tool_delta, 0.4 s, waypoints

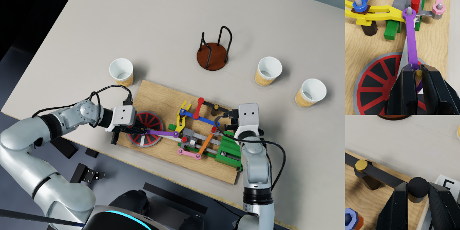R 185 858 300, -6 57 82, 100 -1 8, 17. L -82 857 255, 82 56 -11, -13 0 -99, 8. Camera 944, 0 94 33, 100 0 0

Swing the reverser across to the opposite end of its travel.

R494493489481500514483 L500500500500500500498
